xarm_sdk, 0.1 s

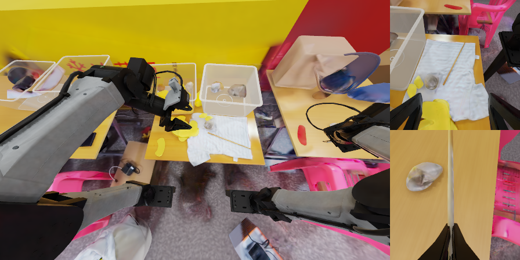R 257 -581 58, 19 -70 -69, -96 -27 1, 5. L 268 57 182, 3 -81 -58, -100 -5 1, 75. Camera 57 10 509, 44 6 -90, 5 -100 -4
right.set_servo_cartesian([257.0, -580.6, 58.1, 179.0, -46.6, -73.5])
right.set_gripper_position(43)
left.set_servo_cartesian([267.6, 57.0, 181.8, 179.3, -54.5, -86.7])
left.set_gripper_position(653)

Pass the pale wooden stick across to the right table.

right.set_servo_cartesian([251.9, -623.6, 49.7, 179.5, -49.1, -85.8])
right.set_gripper_position(0)
left.set_servo_cartesian([267.5, 57.0, 182.0, 179.4, -54.5, -86.9])
left.set_gripper_position(658)
